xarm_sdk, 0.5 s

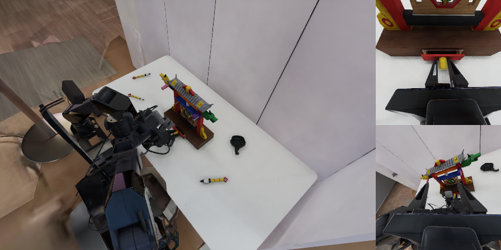R 238 -82 336, 93 28 -24, 12 -85 -52, 69. L 341 -8 21, 85 1 -52, 1 -100 0, 25. Camera 30 -471 900, 37 43 -82, 76 -65 0
right.set_servo_cartesian([238.0, -82.3, 336.1, -115.2, -55.1, -52.1])
right.set_gripper_position(610)
left.set_servo_cartesian([341.0, -8.1, 21.4, 179.6, -58.4, 1.1])
left.set_gripper_position(223)

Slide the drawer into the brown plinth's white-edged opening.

right.set_servo_cartesian([238.1, -82.4, 336.1, -115.2, -55.1, -52.1])
right.set_gripper_position(615)
left.set_servo_cartesian([353.5, -7.9, 19.7, 179.7, -58.3, 1.0])
left.set_gripper_position(219)
